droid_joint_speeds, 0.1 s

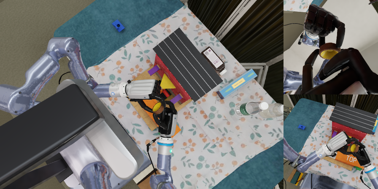R joints 47 -90 -8 -86 -89 83 105, 346 -61 292, -5 55 83, 94 32 -15, 50, tips -36 60 130, -37 130 137, -33 84 80, -50 84 71, -68 90 65. L joints -58 -100 -4 -99 78 92 9, 344 -59 295, -18 -98 -7, 71 -18 68, 50, tips 47 56 130, 50 126 138, 39 83 80, 54 85 69, 70 91 59. Camera 247 -77 1108, 10 12 -99, 78 -62 0

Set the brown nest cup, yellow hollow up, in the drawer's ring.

[-0.03, 0.00, 0.01, -0.03, -0.04, -0.01, -0.03, 0.29, 0.001, -0.056, 0.003, 0.000, 0.040, 0.005, 0.000, 0.000, 0.000, 0.000, 0.000, 0.000, 0.000, 0.000, 0.000, 0.00, 0.01, 0.00, 0.00, 0.01, 0.00, 0.00, 1.00, 0.000, 0.000, 0.000, 0.000, 0.000, 0.000, 0.000, 0.000, 0.000, 0.000, 0.000, 0.000, 0.000, 0.000, 0.000]
